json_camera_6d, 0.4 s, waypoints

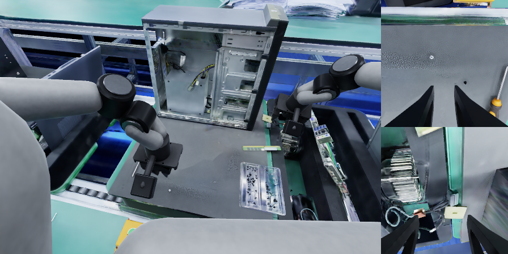R 318 -25 660, -5 47 88, -94 -32 12, 53. L -74 119 499, 0 70 72, -98 -15 14, 22. Base. Camera 507, 0 -71 -70
{"right": {"position": [0.318, -0.025, 0.660], "rotation": [-0.336, 0.824, -0.456, -0.940, -0.319, 0.117], "gripper": 0.053}, "left": {"position": [-0.074, 0.119, 0.499], "rotation": [-0.211, 0.699, -0.683, -0.978, -0.154, 0.144], "gripper": 0.022}, "base": [0.000, 0.000, 0.000]}

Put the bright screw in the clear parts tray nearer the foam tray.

{"right": {"position": [0.323, -0.053, 0.705], "rotation": [-0.345, 0.806, -0.481, -0.936, -0.333, 0.114], "gripper": 0.053}, "left": {"position": [-0.066, 0.134, 0.505], "rotation": [-0.213, 0.695, -0.687, -0.977, -0.154, 0.146], "gripper": 0.022}, "base": [0.000, 0.000, 0.000]}
